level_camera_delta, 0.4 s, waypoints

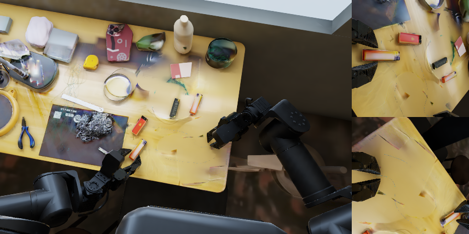R 131 907 83, -40 87 -28, -58 0 81, 10. L -155 910 38, 35 79 50, 82 0 -58, 32. Camera 928, 0 98 19, 100 0 0

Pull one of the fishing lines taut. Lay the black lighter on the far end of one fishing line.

R499505500500500500499 L526465529500493500501
